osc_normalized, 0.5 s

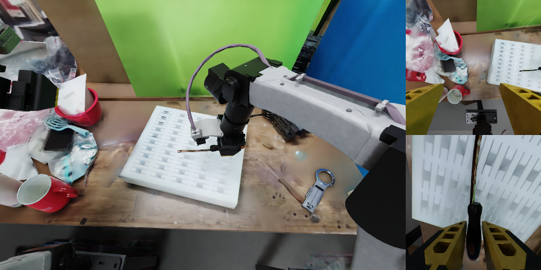R 317 -35 107, -6 14 -99, 99 17 -4, 23. L 280 352 325, 50 1 -87, -1 -100 -2, 94. Camera 57 2 565, 54 5 -84, 6 -100 -1

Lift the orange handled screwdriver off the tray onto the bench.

[-0.001, 0.001, -0.002, -0.002, 0.002, 0.000, 0.77, 0.000, 0.000, 0.000, 0.000, 0.000, 0.000, -1.00]
